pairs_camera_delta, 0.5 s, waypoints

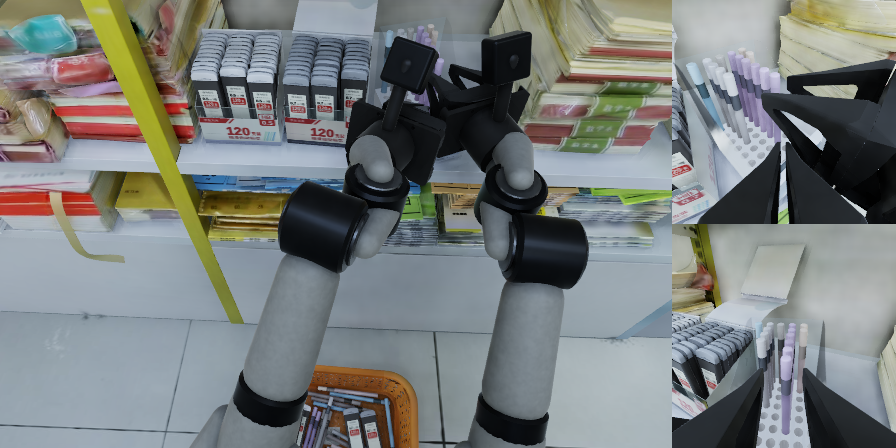R 128 -177 554, -36 -77 53, 93 -30 20, 31. L 103 -133 554, 50 -53 68, 85 43 -30, 4. Base. Camera 1078, 0 -56 -83

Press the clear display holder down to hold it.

R: position x=+0 y=-5 z=+0 | L: position x=+1 y=+1 z=+6 grip=+1 | base forward=+0 left=+0 turn_left=+0.0
